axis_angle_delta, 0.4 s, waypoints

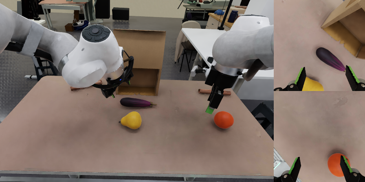R 390 -284 131, -7 8 -99, 89 -45 -10, 88. L 476 95 137, 46 -10 -88, 58 -72 39, 88. Camera -64 33 559, 78 -2 -62, 1 -100 4

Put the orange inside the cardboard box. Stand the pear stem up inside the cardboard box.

right position: 0.3 -6.8 -1.0; rotation: -0.10 -0.23 -0.97 24.2
left position: -4.0 -1.6 -0.9; rotation: -0.62 0.65 0.45 27.6
